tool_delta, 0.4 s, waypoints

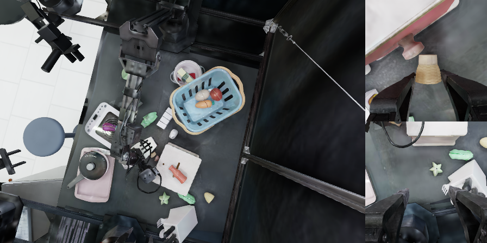R -129 525 -321, 16 91 39, 92 0 -39, 56. L -146 727 -93, 22 97 -12, -80 11 -59, 35. Camera 758, 0 100 4, 100 0 0

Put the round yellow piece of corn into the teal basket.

R500500500500500500501 L527436345491499513465
